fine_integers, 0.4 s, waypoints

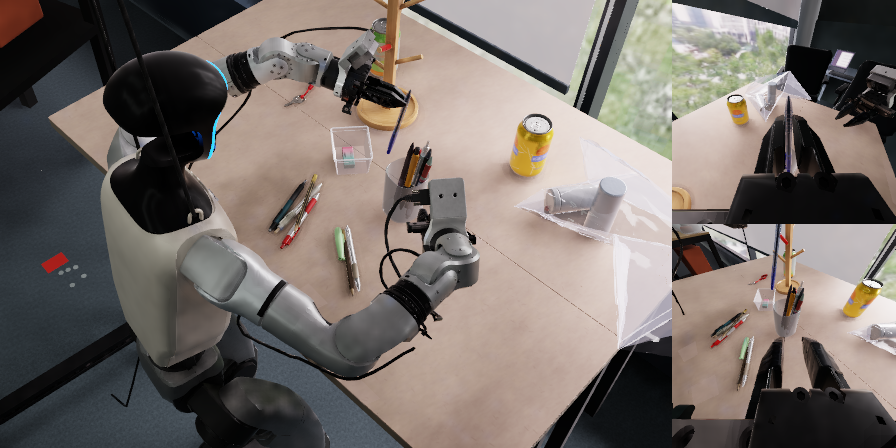R 349 -148 169, 45 80 -41, 87 -49 -2, 20. L 414 16 246, 57 -80 -18, -80 -59 11, 7. Camera -222 -687 1069, 37 52 -77, 81 -58 0
34867,-14785,16888,-19491,-11196,-12535,2048,41402,1612,24633,18355,-8322,14446,722

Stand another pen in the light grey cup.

34878,-14780,16909,-19510,-11187,-12529,2030,41859,-738,20660,17794,-7730,15035,270
